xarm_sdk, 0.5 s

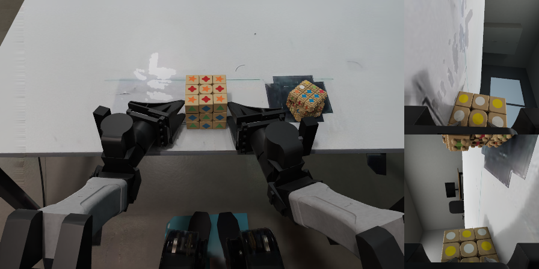R 592 -19 47, 97 19 -16, -16 -1 -99, 38. L 606 90 42, 91 -39 -14, 15 -2 99, 37. Camera 110 48 629, 59 0 -81, -2 -100 -1
right.set_servo_cartesian([591.8, -18.6, 47.2, -99.1, 1.2, -79.0])
right.set_gripper_position(441)
left.set_servo_cartesian([606.2, 90.4, 42.0, 98.3, 2.3, 67.1])
left.set_gripper_position(426)

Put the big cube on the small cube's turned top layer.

right.set_servo_cartesian([597.7, -28.7, 53.4, -97.7, 1.2, -81.5])
right.set_gripper_position(442)
left.set_servo_cartesian([609.8, 100.1, 47.2, 98.4, 2.5, 69.3])
left.set_gripper_position(438)
